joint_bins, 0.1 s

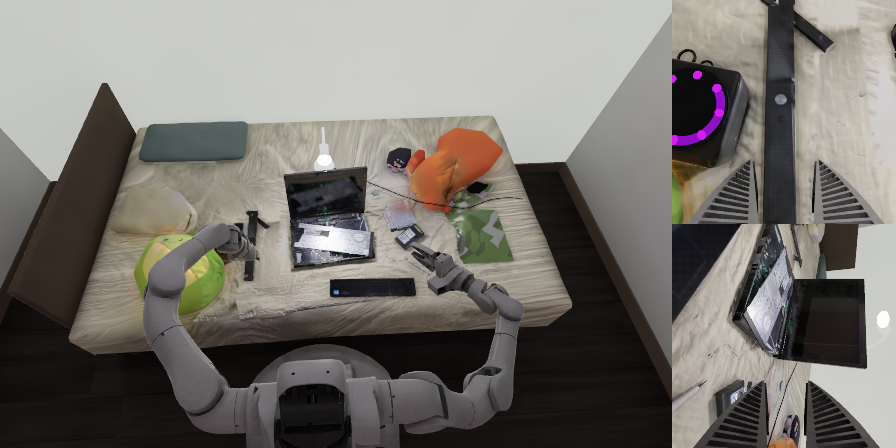R joints -53 -48 18 -70 -52 62 11, 579 -373 156, 77 55 -34, 27 20 94, 39. L joints -43 39 124 -68 -135 38 26, 644 273 33, 30 -1 -95, 0 -100 1, 60. Camera -137 -35 1422, 56 -3 -83, -5 -100 0

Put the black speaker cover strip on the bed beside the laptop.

128 128 128 128 128 128 128 84 129 127 128 129 129 128 127 132
